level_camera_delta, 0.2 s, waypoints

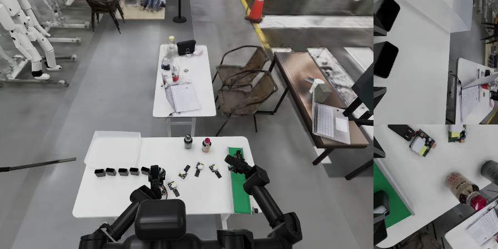R 333 1164 614, -18 74 65, 50 -50 71, 72. L -162 1229 577, -11 51 85, 99 -1 13, 69. Camera 1307, 2 78 62, 100 -3 0

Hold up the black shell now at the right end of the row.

R486502489504469482501 L501500499500501501501
